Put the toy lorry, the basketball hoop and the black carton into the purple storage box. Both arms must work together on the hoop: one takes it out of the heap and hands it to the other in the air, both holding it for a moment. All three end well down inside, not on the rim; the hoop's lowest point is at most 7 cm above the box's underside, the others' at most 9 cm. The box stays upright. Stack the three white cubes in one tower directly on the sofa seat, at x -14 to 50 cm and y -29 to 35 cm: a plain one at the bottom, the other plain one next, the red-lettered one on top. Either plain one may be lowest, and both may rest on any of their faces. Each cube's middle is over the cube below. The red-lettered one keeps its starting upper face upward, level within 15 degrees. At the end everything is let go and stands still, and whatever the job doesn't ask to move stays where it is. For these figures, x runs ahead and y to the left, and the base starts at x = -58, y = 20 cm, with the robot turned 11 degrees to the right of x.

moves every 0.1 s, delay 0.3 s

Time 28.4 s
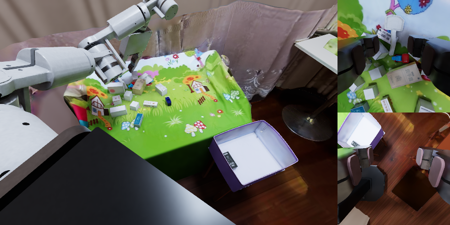C552 R639581259514596524582503443101e634485153 L436654446454589503559528576076e434581384 E534553

hold
hold
hold
hold
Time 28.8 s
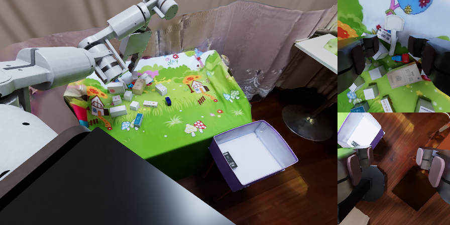C552 R639581259514596524582503443101e634485153 L436654446454589503559528576076e434581384 E534553

hold
hold
hold
hold
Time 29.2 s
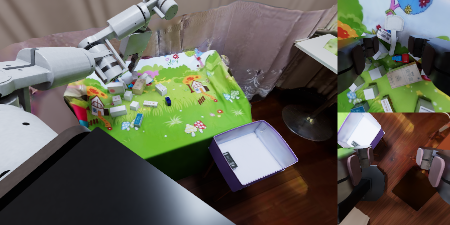C552 R639581259514596524582503443101e634485152 L436654446454589503559528576075e434581384 E534553

hold
hold
hold
hold
